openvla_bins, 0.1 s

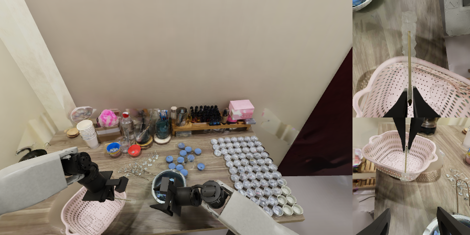R -74 282 611, -90 22 38, 12 -72 69, 54. L -234 289 628, 27 75 60, -12 65 -75, 6. Base. Camera 748, -2 -76 -64

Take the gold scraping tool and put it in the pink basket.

129 126 127 134 126 138 157 117 126 132 129 129 134 0 128 128 128
